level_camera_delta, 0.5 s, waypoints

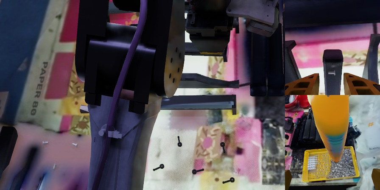R 254 402 271, 10 56 82, 99 1 -12, 93. L -4 671 566, 0 100 0, -17 0 -99, 24. Camera 714, -15 81 57, 98 18 0

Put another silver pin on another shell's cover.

R500500500 L488466495500492500499
